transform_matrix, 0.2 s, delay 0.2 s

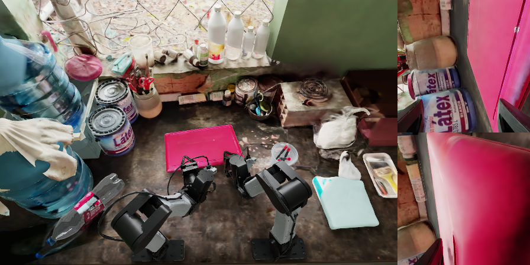R 389 -63 49, 86 23 -45, -45 -8 -89, 37. L 321 120 117, 91 28 -30, -30 -6 -95, 65. Camera -115 49 984, 57 2 -82, -1 -100 -3
right matrix: 0.240 -0.446 0.862 0.389 -0.970 -0.082 0.227 -0.063 -0.031 -0.891 -0.452 0.049; gripper: 0.037
left matrix: 0.281 -0.301 0.911 0.321 -0.959 -0.057 0.277 0.120 -0.031 -0.952 -0.305 0.117; gripper: 0.065

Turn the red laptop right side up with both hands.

right matrix: 0.249 -0.381 0.890 0.399 -0.968 -0.062 0.244 -0.058 -0.038 -0.922 -0.384 0.077; gripper: 0.024
left matrix: 0.240 -0.355 0.904 0.310 -0.970 -0.051 0.238 0.134 -0.038 -0.934 -0.356 0.104
